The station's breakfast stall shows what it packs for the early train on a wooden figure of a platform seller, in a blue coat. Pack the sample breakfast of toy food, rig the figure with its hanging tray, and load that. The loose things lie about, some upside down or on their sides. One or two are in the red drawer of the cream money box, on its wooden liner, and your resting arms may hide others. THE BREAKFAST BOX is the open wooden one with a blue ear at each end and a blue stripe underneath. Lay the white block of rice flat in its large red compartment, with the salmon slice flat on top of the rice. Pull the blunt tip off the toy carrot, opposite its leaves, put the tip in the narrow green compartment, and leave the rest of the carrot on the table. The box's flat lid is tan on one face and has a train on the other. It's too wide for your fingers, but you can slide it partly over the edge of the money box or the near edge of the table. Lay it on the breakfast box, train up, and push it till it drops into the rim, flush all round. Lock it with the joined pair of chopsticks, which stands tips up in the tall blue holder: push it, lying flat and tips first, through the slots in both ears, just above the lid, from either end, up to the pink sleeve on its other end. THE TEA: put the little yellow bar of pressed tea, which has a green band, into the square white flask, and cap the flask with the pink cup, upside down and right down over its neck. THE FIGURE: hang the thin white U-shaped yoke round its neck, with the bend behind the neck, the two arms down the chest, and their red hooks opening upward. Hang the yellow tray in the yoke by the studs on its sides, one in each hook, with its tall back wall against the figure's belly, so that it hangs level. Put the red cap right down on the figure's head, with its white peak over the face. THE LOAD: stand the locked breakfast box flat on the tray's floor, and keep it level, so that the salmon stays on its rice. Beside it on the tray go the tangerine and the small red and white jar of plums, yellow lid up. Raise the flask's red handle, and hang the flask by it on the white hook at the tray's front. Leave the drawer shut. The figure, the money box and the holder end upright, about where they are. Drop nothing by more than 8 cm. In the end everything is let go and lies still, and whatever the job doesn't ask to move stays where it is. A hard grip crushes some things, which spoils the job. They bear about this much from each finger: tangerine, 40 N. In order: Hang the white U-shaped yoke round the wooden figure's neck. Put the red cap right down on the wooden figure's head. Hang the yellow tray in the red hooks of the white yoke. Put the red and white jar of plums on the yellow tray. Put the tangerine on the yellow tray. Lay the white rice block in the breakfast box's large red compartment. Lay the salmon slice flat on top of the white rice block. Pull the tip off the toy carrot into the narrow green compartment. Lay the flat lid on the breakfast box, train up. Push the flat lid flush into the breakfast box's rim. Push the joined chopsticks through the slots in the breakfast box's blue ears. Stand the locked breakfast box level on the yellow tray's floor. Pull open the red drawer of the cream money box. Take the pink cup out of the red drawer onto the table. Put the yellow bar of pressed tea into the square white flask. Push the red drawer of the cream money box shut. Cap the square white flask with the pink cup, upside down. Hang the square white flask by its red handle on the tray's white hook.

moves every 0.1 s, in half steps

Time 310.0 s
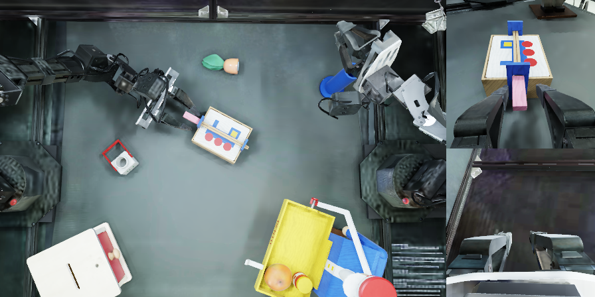C583 R558644325445527579518596480022 L490696289584529454453494412033

R502484511 L438466542505490505500
R499490504 L456442533514470514500
R499492504 L483422517523452522500
R497492504 L518418487522440526500
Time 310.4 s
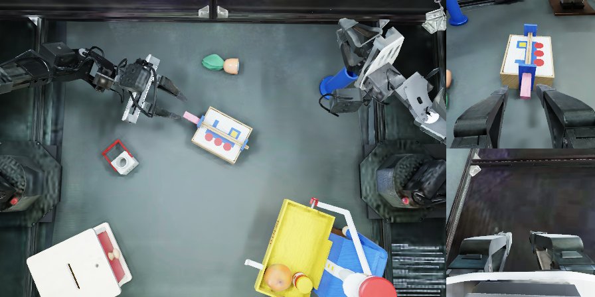C583 R558644326446527579517596479022 L485685294588540474472499404033

R497492504 L540424466518438525500
R497490504 L563452450508434526500
R497492504 L579472442502432527500
R497492504 L587492437492430525500
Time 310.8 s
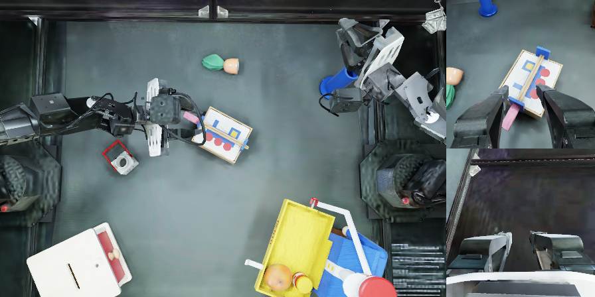C583 R558644326446527579517596479022 L497676284583555509510502401033

R497492504 L595492441491430519500
R497492504 L583508453489426516500
R497494504 L570516459489426516500
R498494502 L551526474489426514500
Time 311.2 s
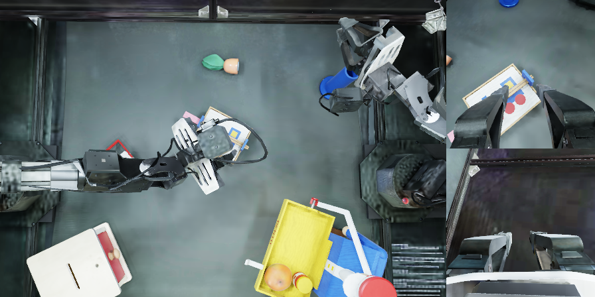C583 R558643326446527580517596479022 L512678274566564538551498414033

R498494502 L537532484491426515500
R498494502 L521538493494426513500
R498494502 L514538498496426513500
R498494502 L508528503498444510500
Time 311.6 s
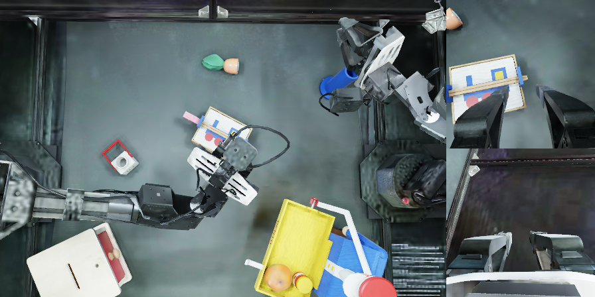C583 R558643326446527580517596479022 L516685271540571558583499444033

R498494502 L503518505499460506500
R498494502 L501506508502478502500
R498496502 L500498510502488500500
R498494502 L500494510
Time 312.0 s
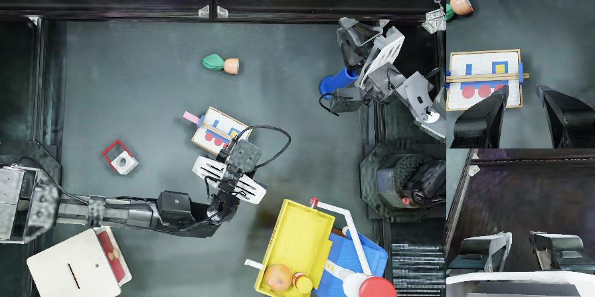C583 R558643326446527580517596479022 L517687270531572562589500455033

R498494502 L500494510
R498494502 L500494510
R498496502 L498494510
R498496502 L501492508
R498494502 L501492508
R498494502 L499492508
R498496502 L499492508
R498494502 L501492508
R498494502 L500492510
R498496502 L500492510
R498494502 L498494510
R500496502 L498494510
R498496502 L500494510
R498496502 L500494510
R498496502 L498494510
R498494500 L500492510
R498494502 L501494508
R498496502 L500494510
R498496502 L500494510
R498496502 L501494508
R498496502 L500494510
R498496502 L498494510
R498496502 L502498512
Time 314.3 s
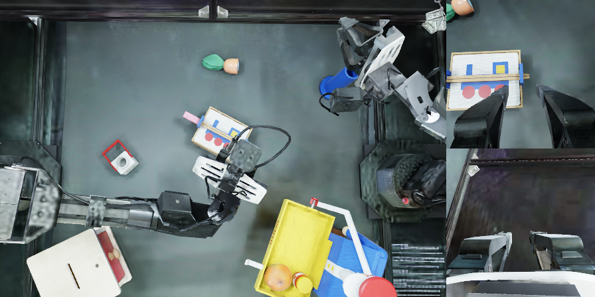C583 R558643326446527580517596479022 L517687270531572562589500455033

R498494502 L502502514
L507510521
R498496502 L510516526
R498496502 L508516528
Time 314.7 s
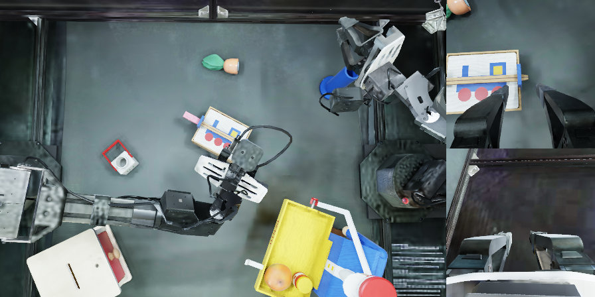C583 R558643326446527580517596479022 L518689271531572562589501455033

R498496502 L505512529
L506510527
R498496502 L506510525
L506510525
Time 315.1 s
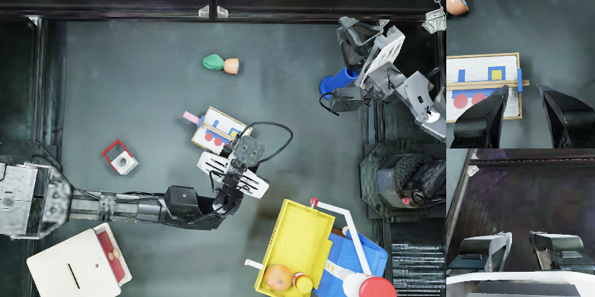C583 R558643326445526580517596479022 L519692273531572562589501455033

L504506523
L504504523
L504504523
L503502521
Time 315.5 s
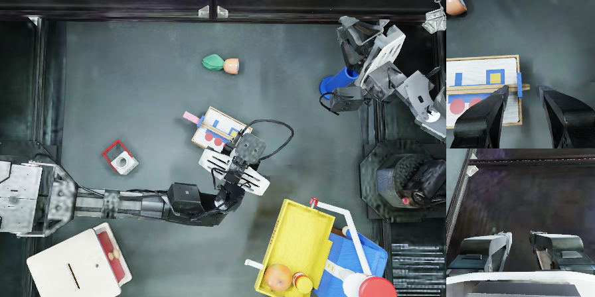C583 R558643326445526580516597480022 L520693275531572562589501455033

L501498518
L499494516
L499496516
L499496516
L499496516
L499498516
L499496516
L499496516
L498496514
L499496516
L499496516
L499496516
L499496516
L497496516
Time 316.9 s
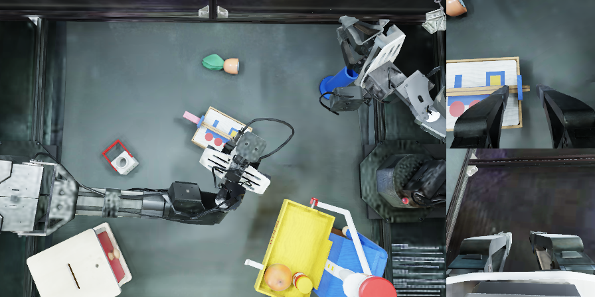C583 R558643326445526580516596479022 L520693275531572562589501455033

L498498514
L498498510
L498498510
L498498510
L499498508
L499498506
L499498508
L499498508
L499498508
L499498506
L499498508
L499498506
L499498506
L499498506
L499498506
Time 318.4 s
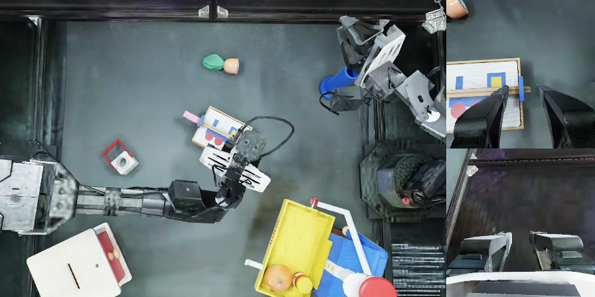C583 R558643326445526580516596479022 L520693276531572563589501455033

hold
hold
hold
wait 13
L500498498500500498467
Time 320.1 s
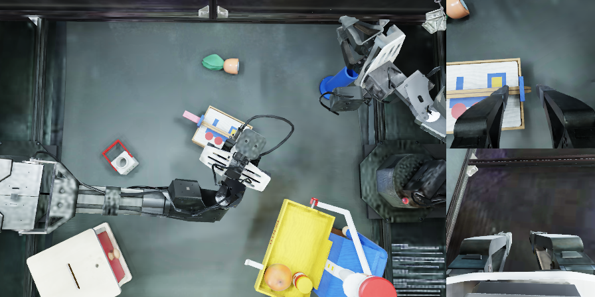C583 R558643326445526580516596479022 L520693277531571563590501456027

L500500500500500498467
L498500498500500500481
L499502494
L499502494
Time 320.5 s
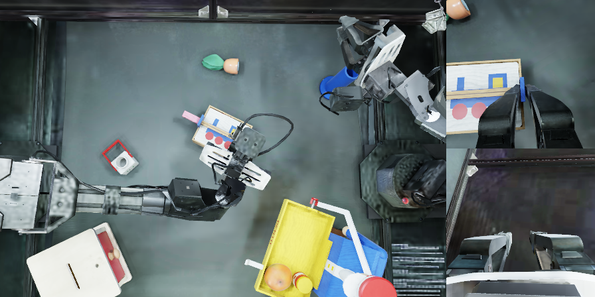C583 R558643326445526580516596479022 L520693278531571563590500456005

L499500494
L499500494
L499500494
L499500494
L501500494
L499502494
L501500494
L501502494
hold
L501500494
L499500494
L499500494
L499500494
L501500494
L499502496
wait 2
L499502496
L499502496
L499502496
hold
L500486498
L500470498
L503438494500504500496
L510404491501506496496
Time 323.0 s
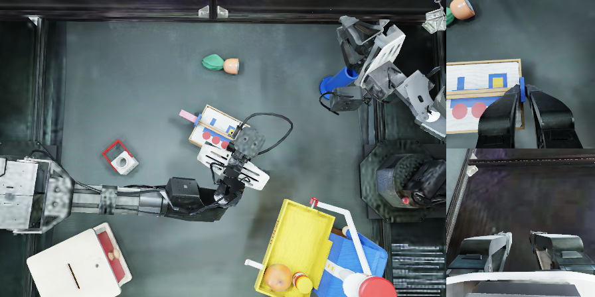C583 R558643326445526580516596479022 L518689277529573563590502456005

L523384469501520494496
L529384448501532494496
L534388429499542494496
L535392423499546492496
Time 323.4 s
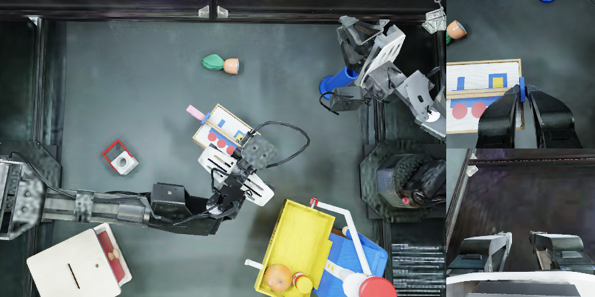C583 R558643326445526580516596479022 L521673269540573556580503440005

L535392423499546492496
L535392423499546492496
L535392423499548492496
L535396421499548492496
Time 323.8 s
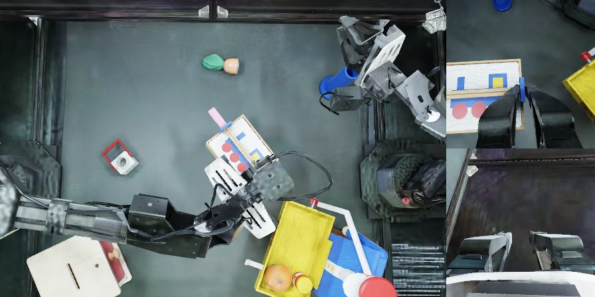C583 R558643326445526580516596479022 L526659256554573542559503419005

L536408419499548492496
L534418414497550491496
L535436412497552491496
L535446412497552491496
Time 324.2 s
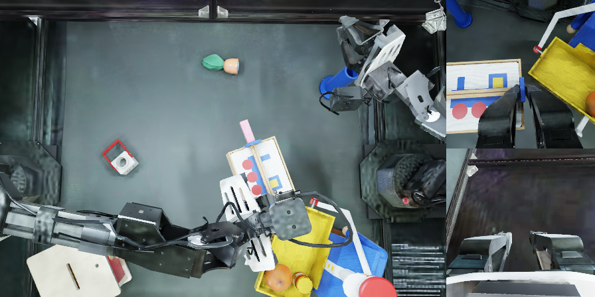C583 R558643326445526580516596479022 L531650242563574523532502405005

L534460414497550491496
L535472412497550491496
L535492411497550493496
L535504409497550495496
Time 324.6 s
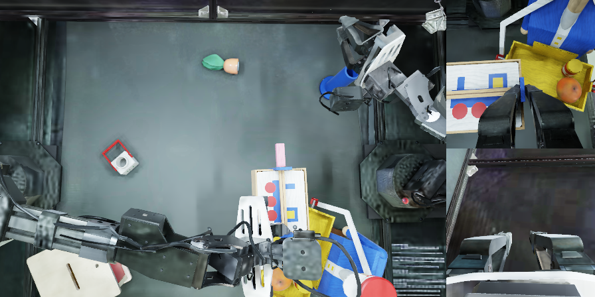C583 R558643326445526580516596479022 L535647230568573504505501400005

L537504411497550495496
L537504411497550495496
L530500426497540495496
L524496439495530495496
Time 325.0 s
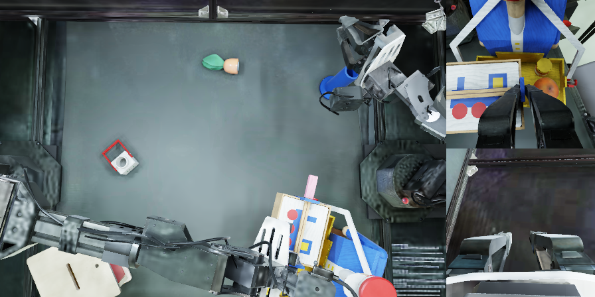C583 R558643326445526580516596479022 L539651215565574482474500404005

L516492464497518495496
L511490480497508495496
L511486492497502493496
L510486491499502494496
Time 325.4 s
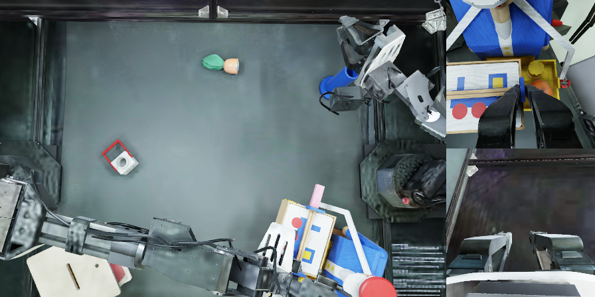C583 R558643326445526580516596479022 L540651213564573479469499405005

L510488491
L510488491
L509488493
L509488493
L509488493
L509488493
L509488493
L509488493
L510488491
L509488493
L507494497
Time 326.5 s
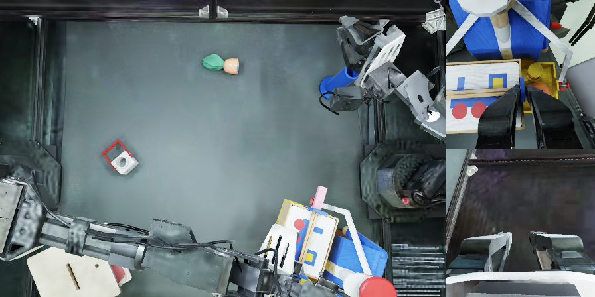C583 R558643326445526580516596479022 L541650212565573478469500405005

L506496499
L505496497
L505496497
L504496499
L504494499
L504494499
L504494499
L504496499
L504494499
L502496500
L502496500
hold
L503500496
L504508499
L505518493500502498496
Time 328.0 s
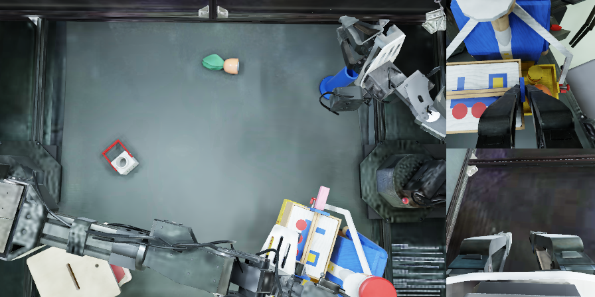C583 R558643326445526580516596479022 L542650212567571478468500405005

L507530493
L505532495
L503532494500500500496
L501530494
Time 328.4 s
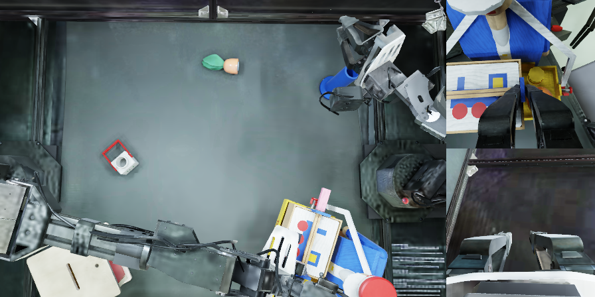C583 R558643326445526580516596479022 L543653211568570478468501405005

L501532496
L500524498
L502524498502500500496
L502524498
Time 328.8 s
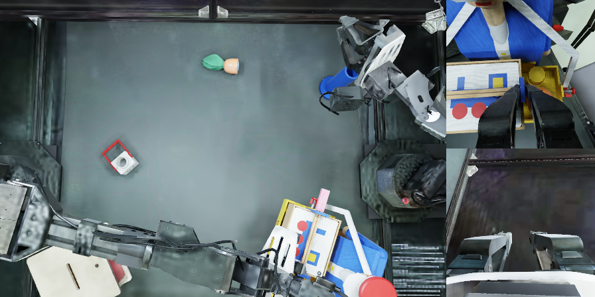C583 R558643326445526580516596479022 L544656211568570478468501405005

L501526496
L500526498
L500522498
L500516502
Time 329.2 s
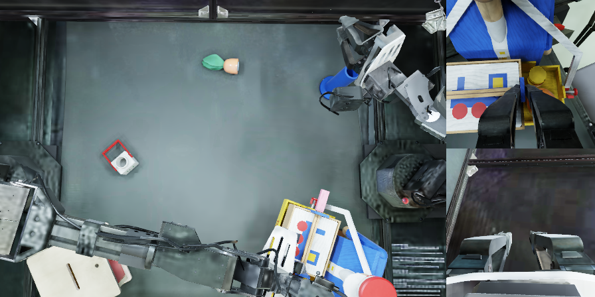C583 R558643326445526580516596479022 L544658210568570478468502405005

L498512500
L498512500
L498512500
L498510502
L498510500
L498508500
L498510500
L498508500
L496510499
L498508500
L498506500
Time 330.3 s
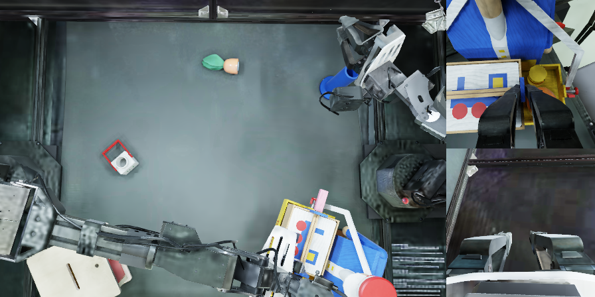C583 R558643326445526580516596479022 L544659211568570478468501405005

L498504498
hold
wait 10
L500506500
L502512500500500502496
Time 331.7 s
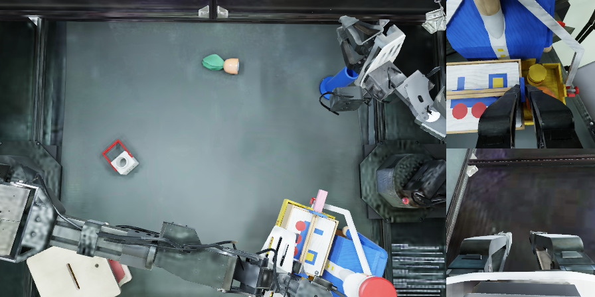C583 R558643326445526580516596479022 L544660210568570478468502405005

L502512500
L500514498
L502512500
L502510498
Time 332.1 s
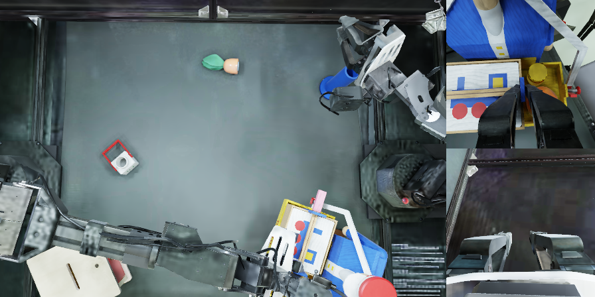C583 R558643326445526580516596479022 L544662210567571478468501405005

L500514500
L500518500
L500516500
L500514502
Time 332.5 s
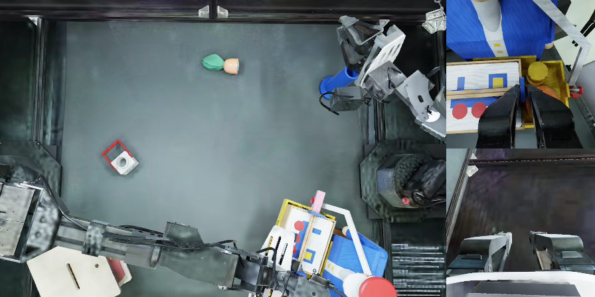C583 R558643326445526580516596479022 L544664210567571478468502405005

L500518502
L500514502
L502512500
L500516500
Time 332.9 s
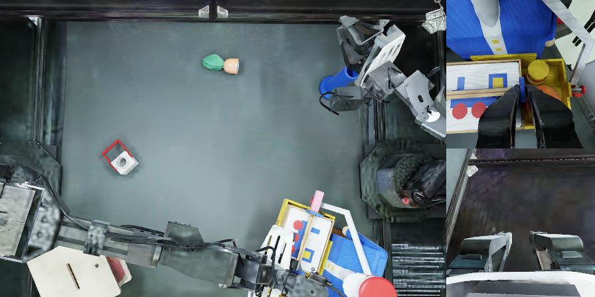C583 R558643326445526580516596479022 L544666210567571478468502405005

L500518500
L502516500
L500514500
L500514500500500500496
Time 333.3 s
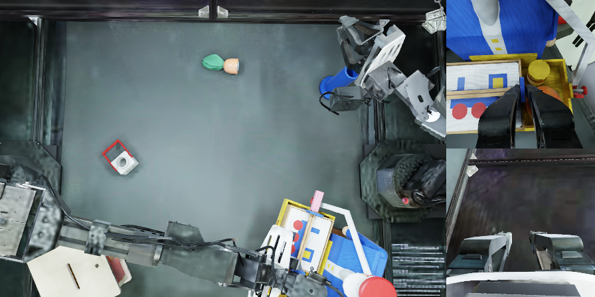C583 R558643326445526580516596479022 L544667210568570478468501405005

L500516500
L500500500
L500500500500500500496
hold
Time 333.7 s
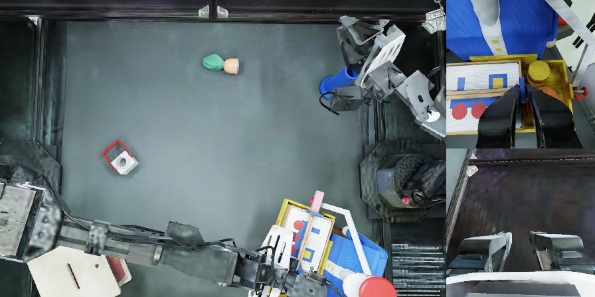C583 R558643326445526580516596479022 L545667210568570478468502405005

hold
hold
L500500500500500500514
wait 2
L500500500500500500491
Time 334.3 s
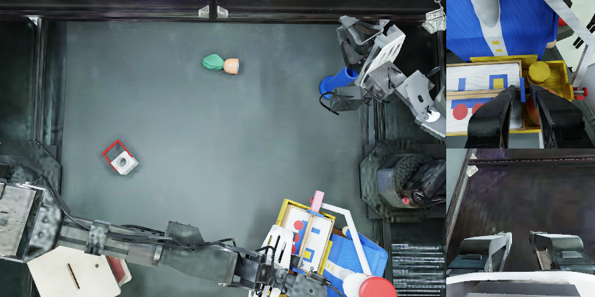C583 R558643326445526580516596479022 L545667210569569478468502405015

L498500500500500500490
L498500500500500500495
hold
hold
hold
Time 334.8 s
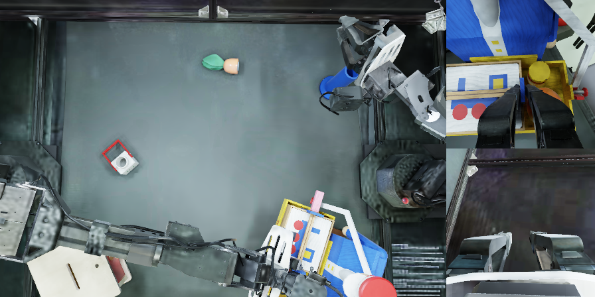C583 R558643326445526580516596479022 L545667210569569478468502405006

L498500500500500500510
L500500502500500500510
L499500504500500502506
L501500506
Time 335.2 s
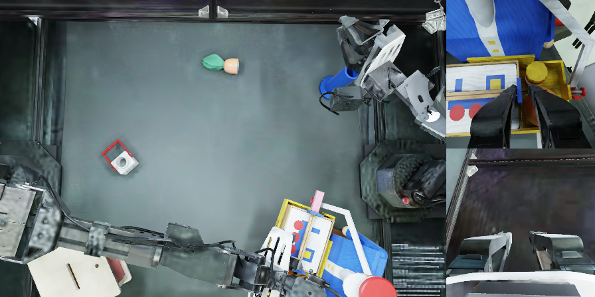C583 R558643326445526580516596479022 L545667209569569478467502406014

hold
L501500506
L501500506500498500505
L501500506500498500505
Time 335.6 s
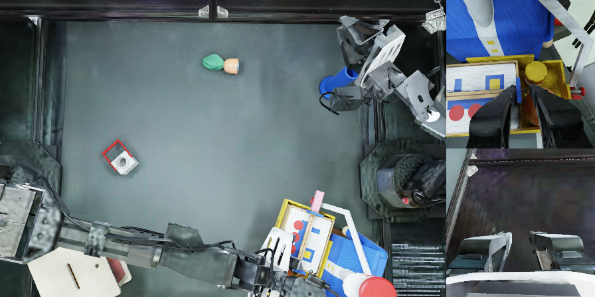C583 R558643326445526580516596479022 L545667209569569478467502406016

L501500506
L501498506
L501500506
L501498506
L501498506
L501498506
L499496506
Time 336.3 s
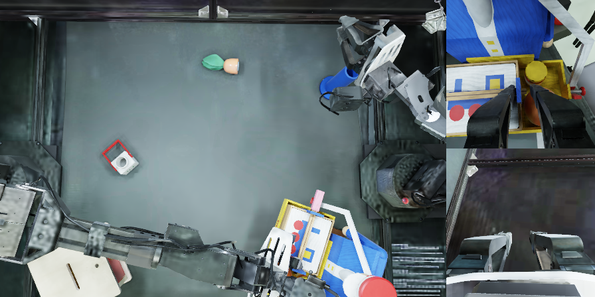C583 R558643326445526580516596479022 L545667209569569478467503406018

L497492508
L488478510
L480466513
L448460518497492508500
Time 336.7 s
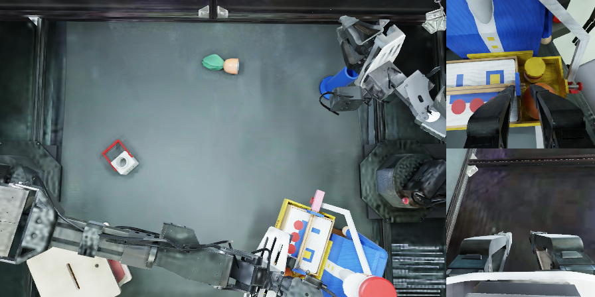C583 R558643326445526580516596479022 L543666209568570478467502406018

L417460523497488516500
L384490517497478532506
L361520509496470548506
L348542499497468556508
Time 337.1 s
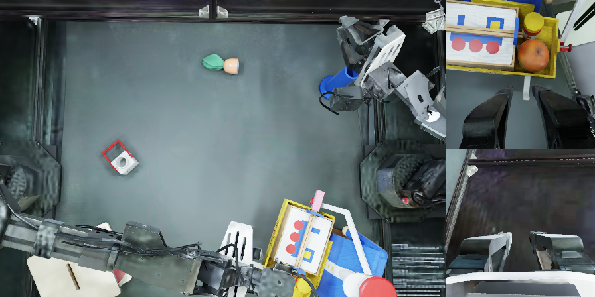C583 R558643326445526580516596479022 L521666213553583485484493402024

L344546501496468558505
L345548505496468558507
L345548505496466558505
L343550503496466560507
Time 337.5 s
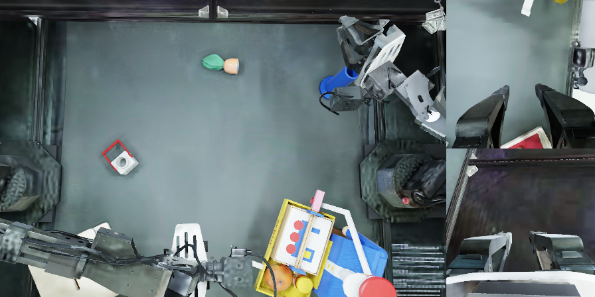C583 R558643326445526580516596480022 L493674213523597491508489401032

L343550503496466560505
L342550500496466562507
L342550502494464562505
L352548502494468558506
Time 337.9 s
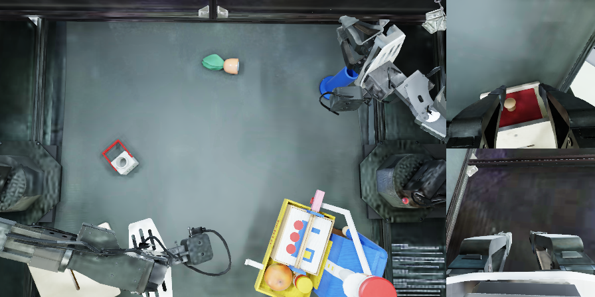C583 R558643326445526580516596480022 L466682213490599489533493406040

L364544502495470554500
L400534502497478540500
L432524505499482528500
L465514504499490516500
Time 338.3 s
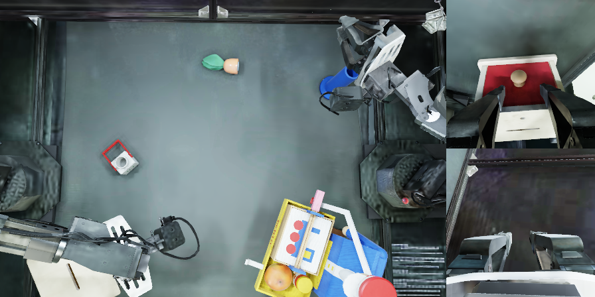C583 R558643326445526580516596480022 L450686213471595485544499410042

L483508505500494510500
L493506505501496506500
L495506507501496506500
L497504506501496504500
L497506506501496504500
L495506505501496504500
L495506507501496504500
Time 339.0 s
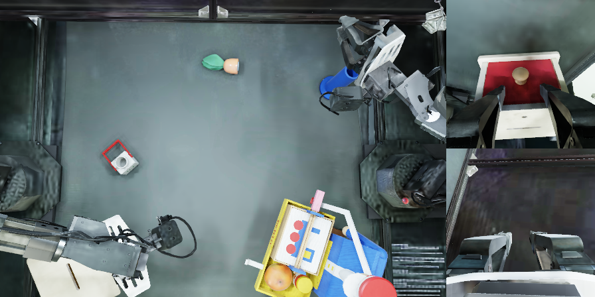C583 R558643326445526580516596480022 L449686213470594485545500411042

L497506506501496504500
L497506506501496504500
L497506506501496504500
L497506506501496504500
L497506506501496504500
L497506506501496504500
L497504504
L497506506
L497506506501496504500
L497506506
L497504504
L497506506
L497506506
L497504504
L497506506
L497506506
L497506504
L495510503
L493516503
L492526501
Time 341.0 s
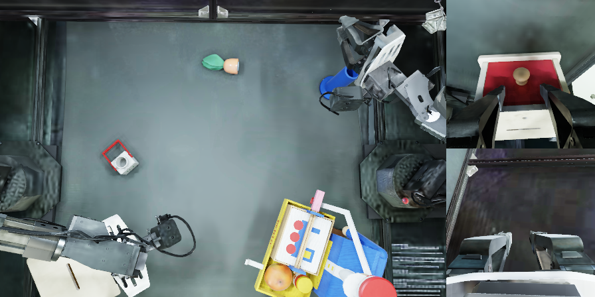C583 R558643326445526580516596480022 L448687213470594485546500411042

L490534498
L488532498501500506500
L488530498
L488528496
